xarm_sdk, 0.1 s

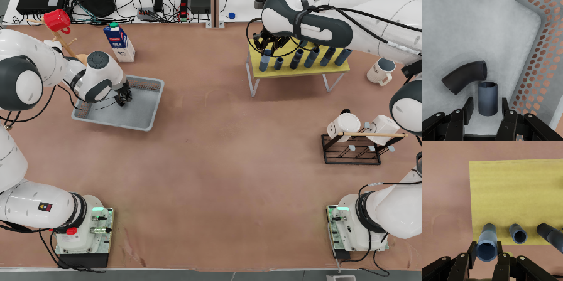R 574 -186 265, 0 0 -100, 8 -100 0, 34. L 547 422 23, 24 5 -97, 95 19 25, 46. Camera -91 18 1046, 36 1 -93, 0 -100 -1
right.set_servo_cartesian([574.5, -186.1, 265.1, 179.7, -0.2, 4.4])
right.set_gripper_position(322)
left.set_servo_cartesian([547.0, 422.1, 22.7, 165.8, -0.2, 101.6])
left.set_gripper_position(444)

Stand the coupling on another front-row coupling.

right.set_servo_cartesian([574.5, -185.8, 265.4, 179.6, 0.0, 4.0])
right.set_gripper_position(480)
left.set_servo_cartesian([547.1, 422.0, 21.7, 166.2, 0.0, 101.6])
left.set_gripper_position(49)
